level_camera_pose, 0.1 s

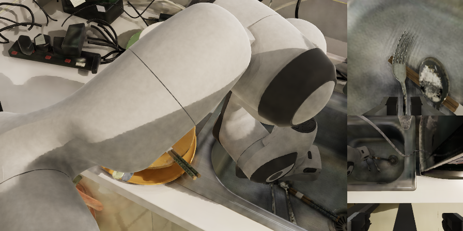R 451 379 259, 1 100 5, 86 1 -51, 78. L 264 898 590, 0 99 13, 100 1 -5, 13. Camera 733, 1 74 67, 100 -1 0
R613595315501600505586501449078 L566724397500599513600501495013

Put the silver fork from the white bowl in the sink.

L567725398501599511600499497033
